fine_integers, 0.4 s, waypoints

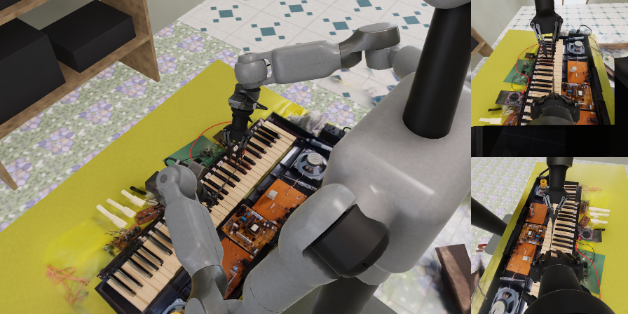R 485 -73 169, -13 37 -92, 94 33 0, 20. L 448 54 132, 11 -53 -84, -98 -19 -1, 7. Camera -98 551 1224, 43 -47 -77, -74 -68 0
48513,-7250,16901,-16159,-22839,-3311,2036,44769,5433,13210,20962,-17278,6214,667

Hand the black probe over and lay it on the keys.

53110,-15914,15137,-13906,-24911,-2288,2064,43437,12574,10537,19678,-18355,5884,0
